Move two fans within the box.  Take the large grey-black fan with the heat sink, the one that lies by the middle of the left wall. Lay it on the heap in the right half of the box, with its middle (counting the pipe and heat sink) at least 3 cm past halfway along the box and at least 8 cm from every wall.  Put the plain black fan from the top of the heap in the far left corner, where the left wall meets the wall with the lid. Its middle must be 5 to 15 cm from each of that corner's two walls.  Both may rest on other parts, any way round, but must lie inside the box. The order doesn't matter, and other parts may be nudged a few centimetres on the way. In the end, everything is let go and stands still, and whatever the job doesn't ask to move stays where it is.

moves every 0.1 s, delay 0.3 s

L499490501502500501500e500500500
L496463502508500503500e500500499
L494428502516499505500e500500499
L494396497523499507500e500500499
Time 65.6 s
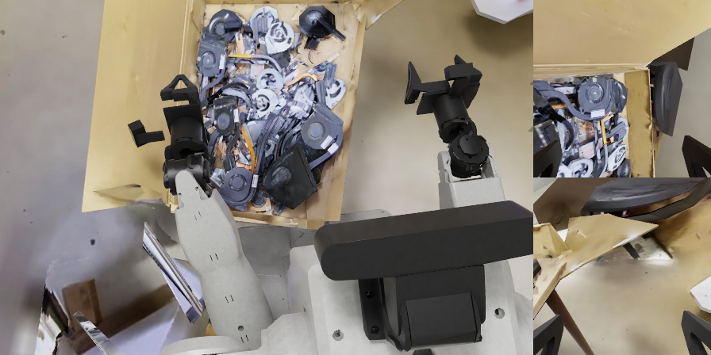C585 R578762331488537592599502512089e592752172 L456763316490560579493420559089e502755175

L496382489526499508500e500500499
L499381480527499508500e500500499
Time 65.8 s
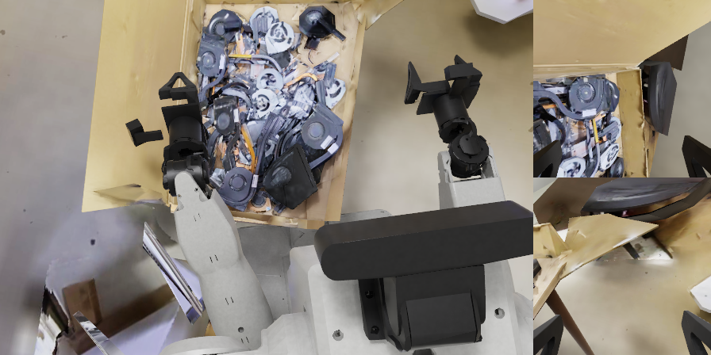C585 R578762331488537592599502512089e592752172 L455755317489554583494416554089e502755175

L501392474524499508500e500500499
L503415473519499506500e499500499
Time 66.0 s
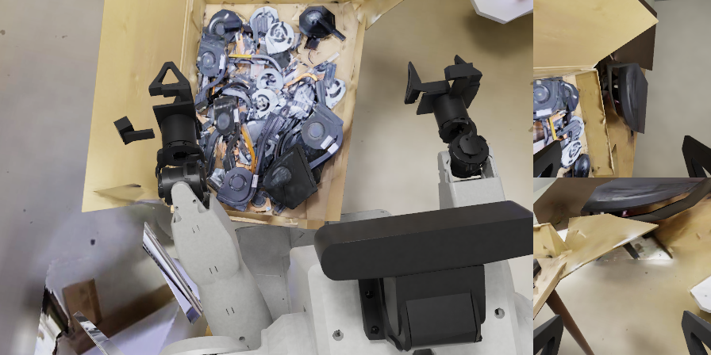C585 R578762331488537592599502512089e592752172 L454733316486539591498408539089e502755175

L503446480512499504500e499500499
L502479491505500502500e500500499
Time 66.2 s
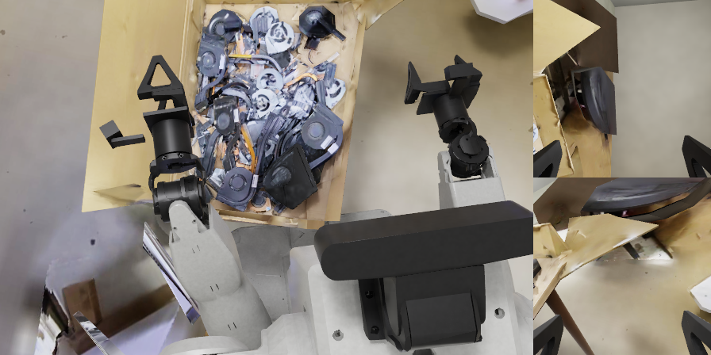C585 R578762331488537592599502512089e592752172 L454710312483520597503402520089e502755175

L500496498
hold
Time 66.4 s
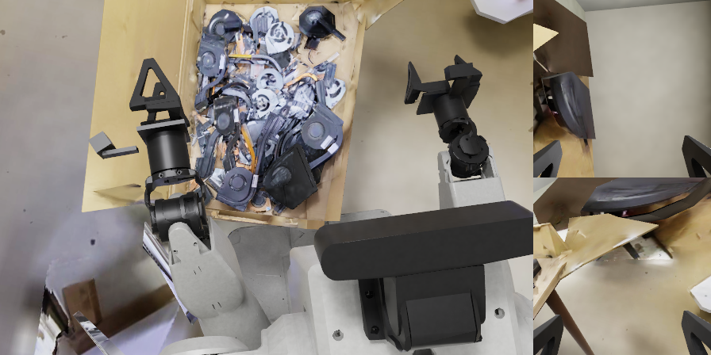C585 R578762331488537592599502512089e592752172 L455693307482506598506400508089e502755175

hold
hold
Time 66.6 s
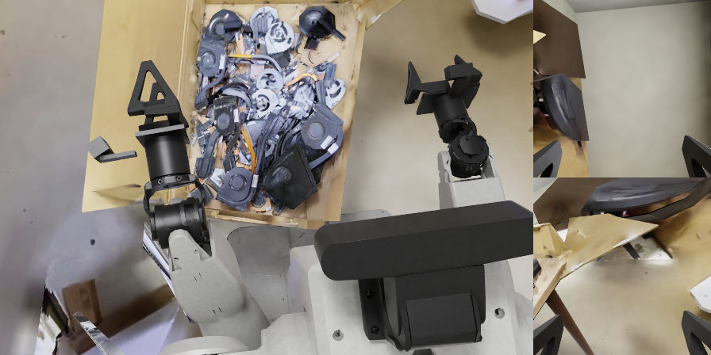C585 R578762331488537592599502512089e592752172 L455690306482504598507400505089e502755175

R489498494499495497500
R478496487499491493500
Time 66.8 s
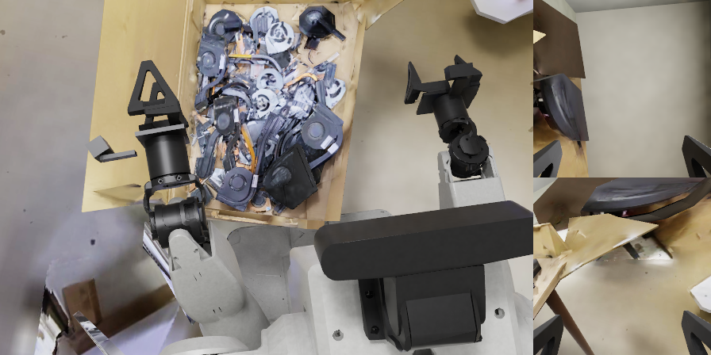C585 R578762331488537592599502512089e592752172 L455690306482504598507400505089e502755175

R465494479498484489500
R460494474497480486500
R458492472496475482500
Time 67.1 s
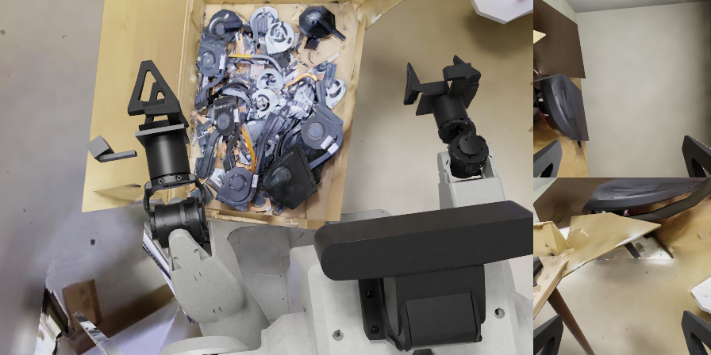C585 R576762330486538592599499515089e594752172 L455690306482504598507400505089e502755175

R457491472497472479500
R454491471497469477500e574492543
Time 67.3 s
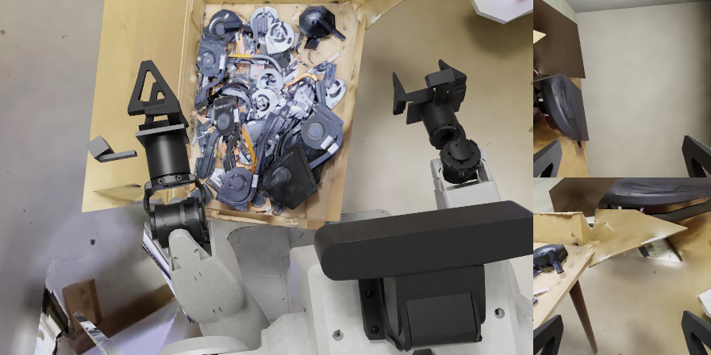C585 R568761325478541589596492528089e601750171 L455690306482504598507400505089e502755175

R449489470497465474500e577492563
R447489469496462472500e577491584
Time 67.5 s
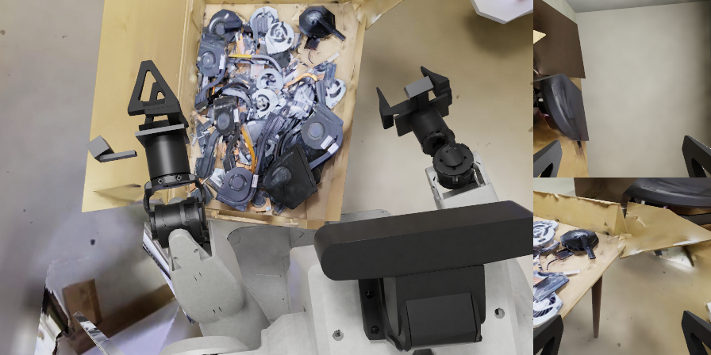C585 R560760320469546583589484542089e611749173 L455690306482504598507400505089e502755175

R446490467496459469500e575488605
R446492465496456467500e568485625
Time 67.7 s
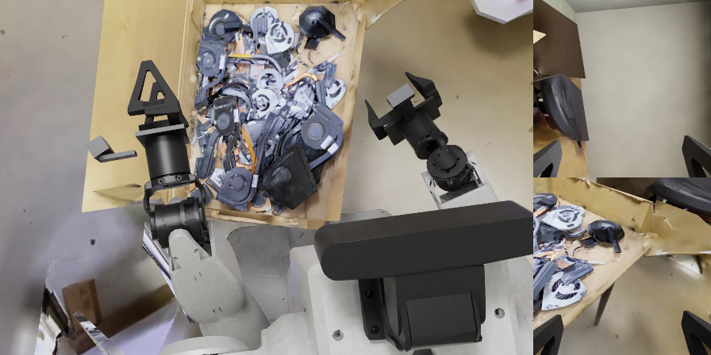C585 R553760316462552577580476555089e620748178 L455690306482504598507400505089e502755175

R446494464496454464500e539493622
R445498461496451461500e518498626
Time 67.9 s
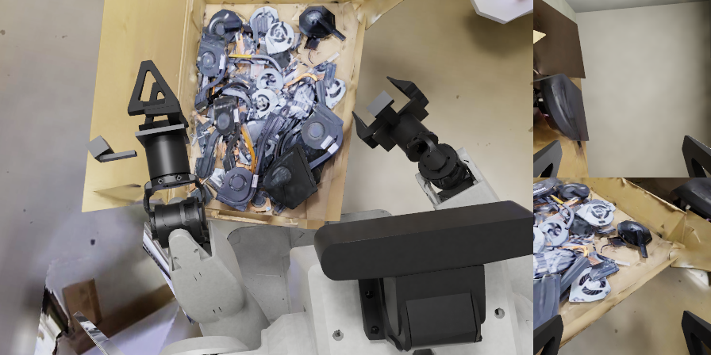C585 R545759312456558569567470568089e629747186 L455690306482504598507400505089e502755175

R441500458495448459500e501498637
R438502455495445456500e487494652
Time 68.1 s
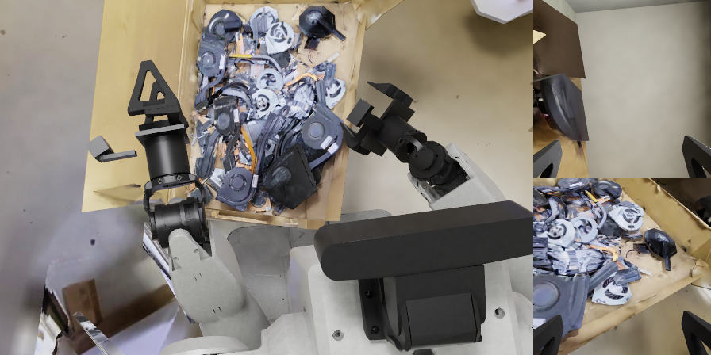C585 R537758308451563560552466578089e635747197 L455690306482504598507400505089e502755175

R436505454495442453500e470491664
R433510450495437448500e451488673
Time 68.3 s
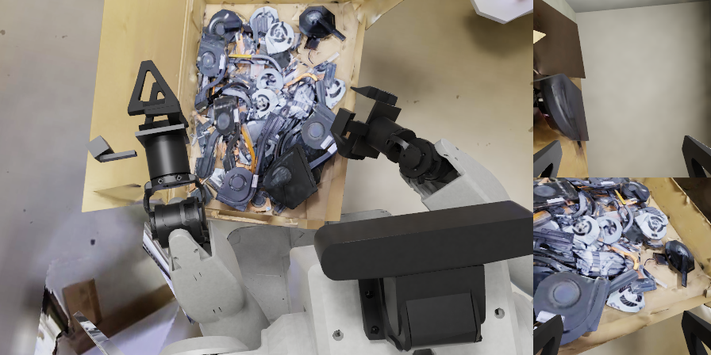C585 R531757304449569551535463586089e637748206 L455690306482504598507400505089e502755175

R429515447495433444500e431484680
R424519443495428439500e409479685
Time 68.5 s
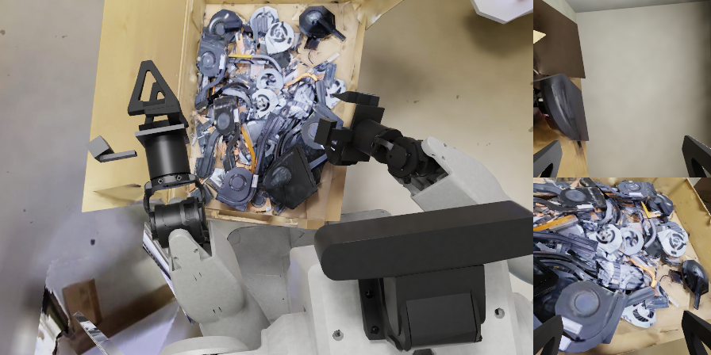C585 R524756301446573543520462590089e636749215 L455690306482504598507400505089e502755175

R417523439496423435500e391458707
R413529436496420432500e373440719
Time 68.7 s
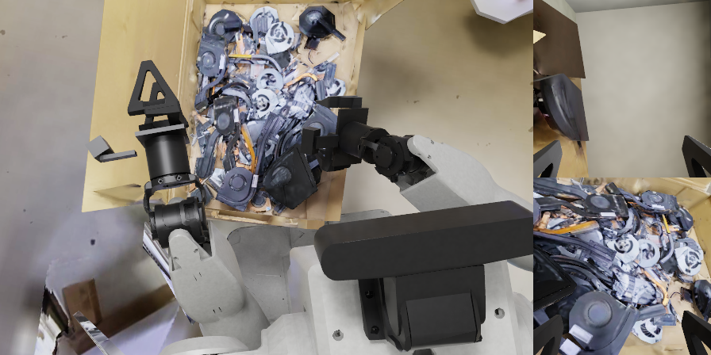C585 R518757297446577535506462592089e635749224 L455690306482504598507400505089e502755175

R410535432497416429500e353423725
R411543432499415427500e340412720
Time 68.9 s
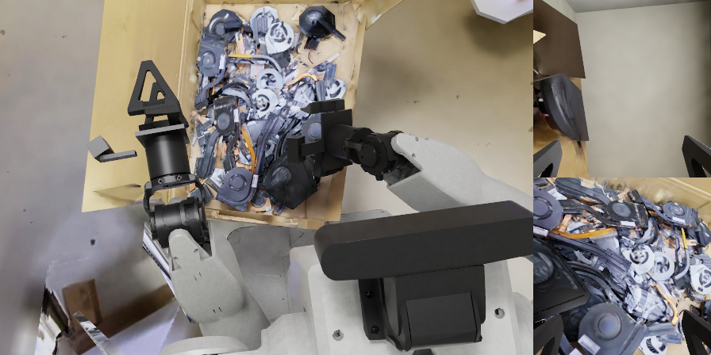C585 R512757294447581527493464593089e632749232 L455690306482504598507400505089e502755175

R412552431500413425500e326409708
R419561434501416426500e325409693
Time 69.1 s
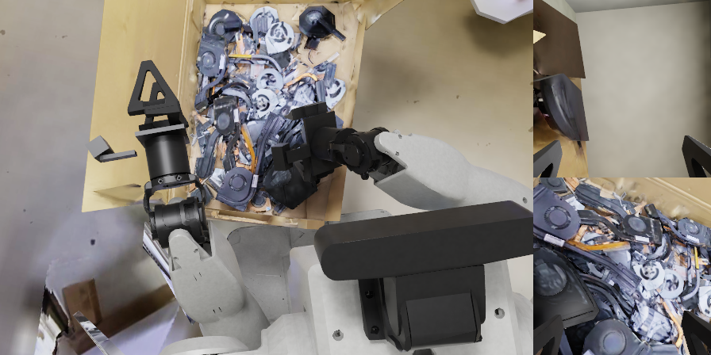C585 R506757291448583521482466592089e629749241 L455690306482504598507400505089e502755175

R425570436502418427500e324411677
R435574443504423429500e331414660
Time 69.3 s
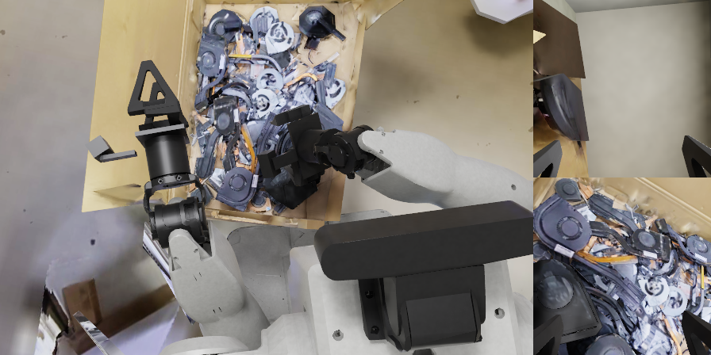C585 R501757289449585515472467590089e626748249 L455690306482504598507400505089e502755175

R444578449506429433500e339418643
R455574457508434436500e349422627
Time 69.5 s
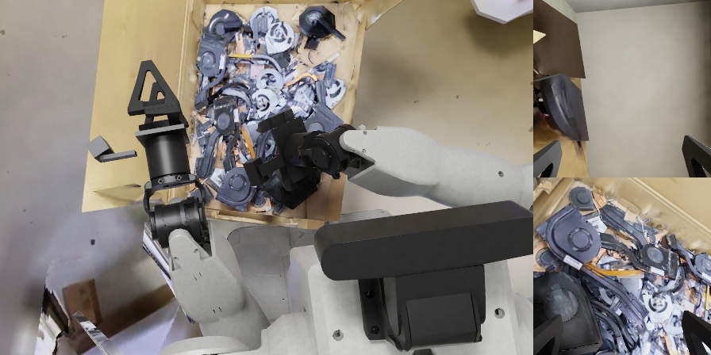C585 R495758285452587510462470587089e621746258 L455690306482504598507400505089e502755175

R466568465509441441500e362427610
R475560475510448446500e376433594
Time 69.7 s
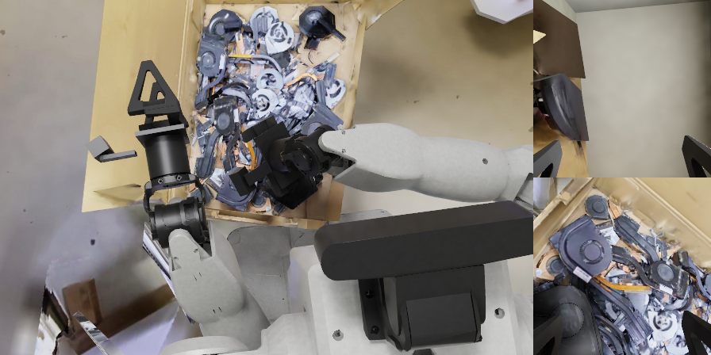C585 R490760281456590503452473583089e616744266 L455690306482504598507400505089e502755175

R484551485511456453500e392439578
R491540495511464461500e411447563
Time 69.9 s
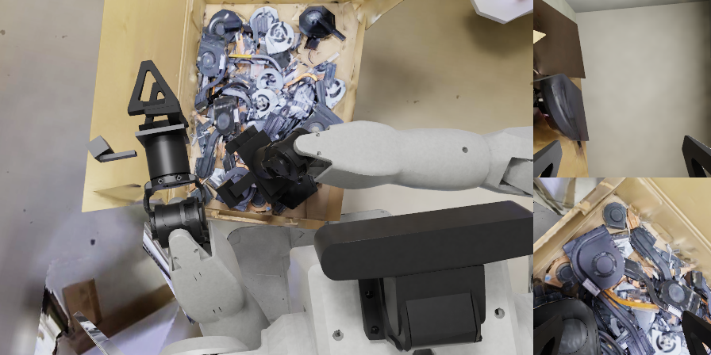C585 R485764277464593497439479577089e609741274 L455690306482504598507400505089e502755175

R496529504511473469500e430455549
R499518509510481477500e450465535
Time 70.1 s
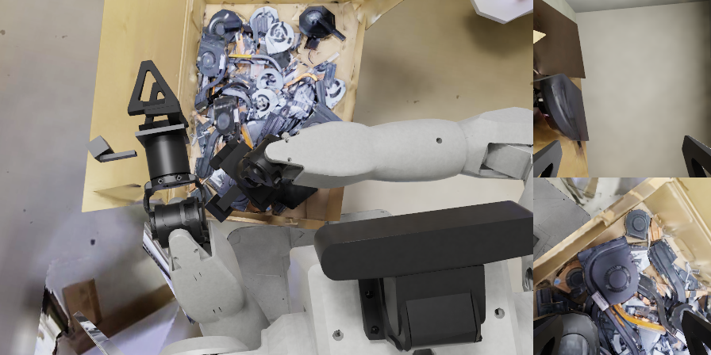C585 R481769272477597492426488566089e600738282 L455690306482504598507400505089e502755175

R498508510507489487500e468477521
R494499509504497497500
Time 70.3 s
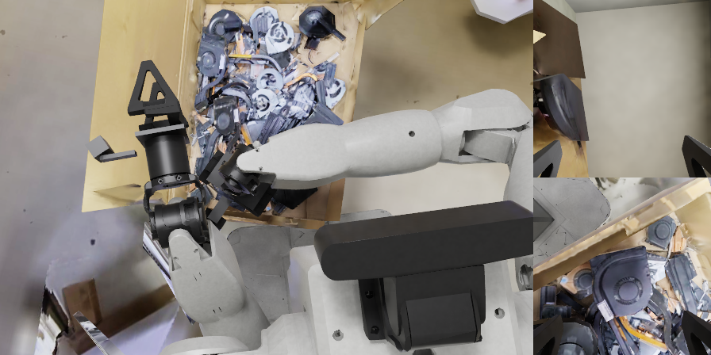C585 R480775269492599492416498554089e591733289 L455690306482504598507400505089e502755175

R497497504
R501501501
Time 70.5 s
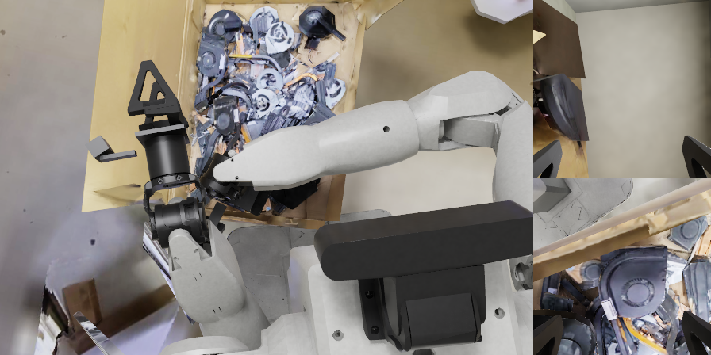C585 R481779269508600497411509544089e583727294 L455690306482504598507400505089e502755175

R501501500
hold
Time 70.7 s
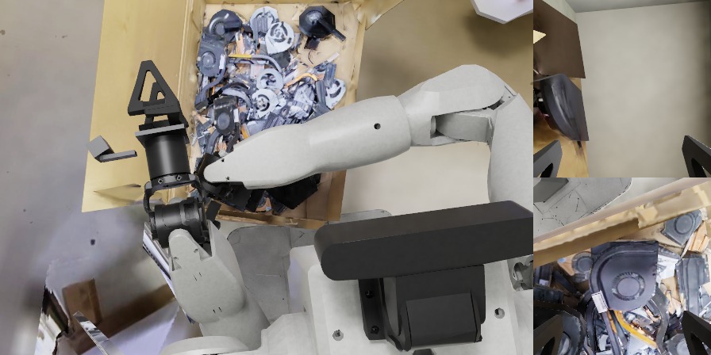C585 R479778271509600499410508543089e580725296 L455690306482504598507400505089e502755175

hold
R499508499499500499500
R498516497
R497523496498501499500
R498527492497501499500
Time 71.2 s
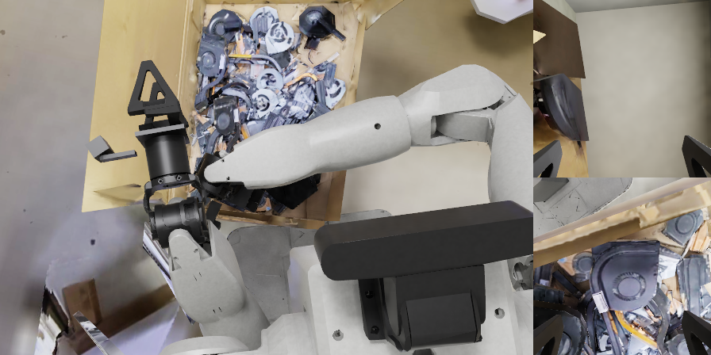C585 R479778271509600499410509543089e580726296 L455690306482504598507400505089e502755175

R499526493e497509492
R501523495e499507493
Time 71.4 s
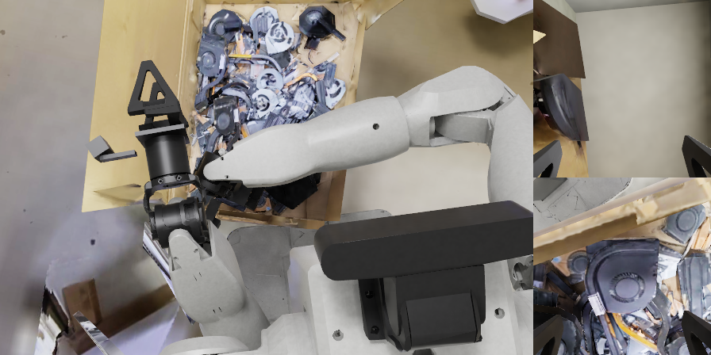C585 R479781272510600499411509544089e580727295 L455690306482504598507400505089e502755175

R501517497
R499515499
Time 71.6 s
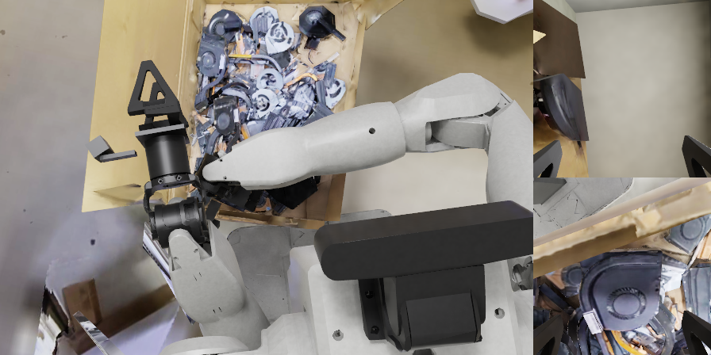C585 R479787271510599497411510544089e580729293 L455690306482504598507400505089e502755175

R500512498
R500510498
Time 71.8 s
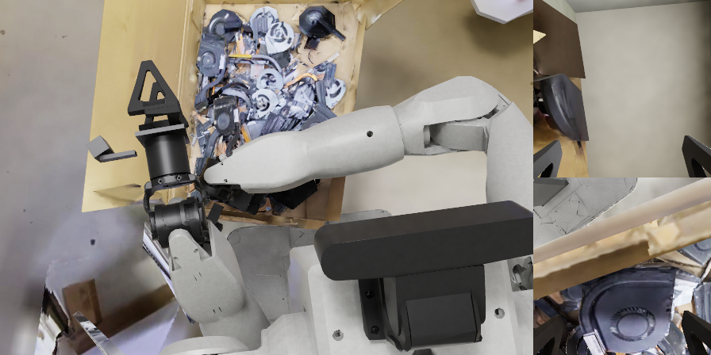C585 R480791270511599497411511544089e580730292 L455690306482504598507400505089e502755175

R500506498
R500504499
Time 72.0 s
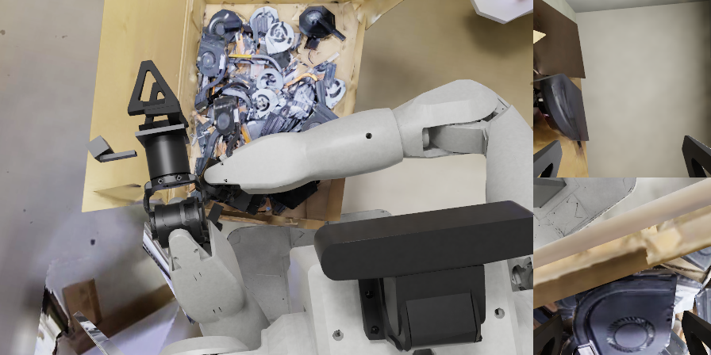C585 R479794270510599496411511544089e580731291 L455690306482504598507400505089e502755175

R499502499500500500460
R499501499500500500460e499505495
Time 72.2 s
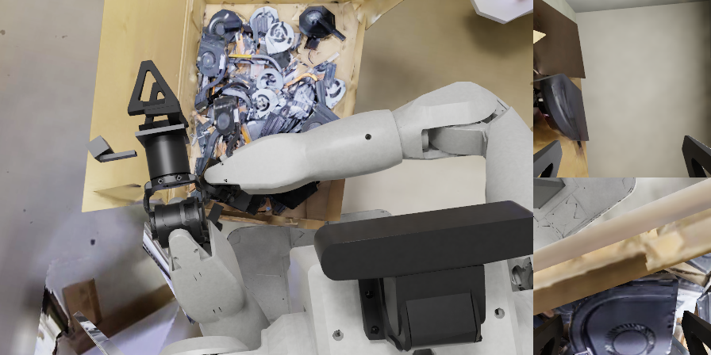C585 R479795269510599496411511544089e580732290 L455690306482504598507400505089e502755175

R499501500500500500460e500505495
R500502498500500500460
